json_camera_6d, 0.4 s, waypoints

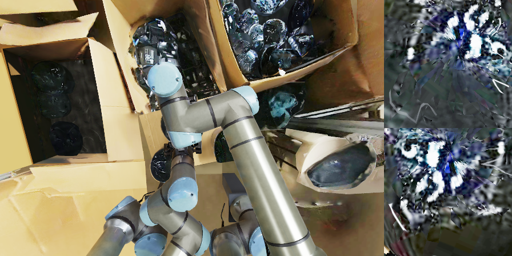R -52 -97 646, 2 3 100, -100 9 2, 88. L -39 48 665, -4 -42 91, 100 -9 1, 88. Camera 1089, 1 13 -99
{"right": {"position": [-0.052, -0.097, 0.646], "rotation": [0.089, 0.995, -0.032, -0.996, 0.090, 0.018], "gripper": 0.088}, "left": {"position": [-0.039, 0.048, 0.665], "rotation": [-0.078, -0.903, -0.424, 0.996, -0.088, 0.006], "gripper": 0.088}}

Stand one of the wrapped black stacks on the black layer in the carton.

{"right": {"position": [-0.051, -0.098, 0.639], "rotation": [-0.047, 0.998, -0.038, -0.999, -0.047, 0.001], "gripper": 0.088}, "left": {"position": [-0.057, 0.044, 0.657], "rotation": [0.045, -0.902, -0.429, 0.999, 0.041, 0.019], "gripper": 0.088}}
